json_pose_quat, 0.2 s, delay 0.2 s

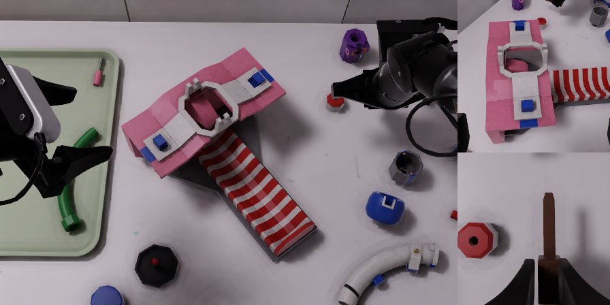R 453 -218 59, 33 1 -94, 6 -100 1, 13. L 289 173 269, 43 -70 -56, -84 -54 4, 87. Camera -28 -8 864, 43 2 -90, 2 -100 -1
{"right": {"position": [0.453, -0.218, 0.059], "rotation": [0.001, -0.986, -0.028, -0.166], "gripper": 0.013}, "left": {"position": [0.289, 0.173, 0.269], "rotation": [0.238, 0.782, -0.414, 0.401], "gripper": 0.087}}

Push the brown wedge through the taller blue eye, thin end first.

{"right": {"position": [0.360, -0.114, 0.098], "rotation": [-0.003, -0.985, -0.144, -0.094], "gripper": 0.000}, "left": {"position": [0.287, 0.178, 0.277], "rotation": [0.222, 0.773, -0.429, 0.412], "gripper": 0.086}}
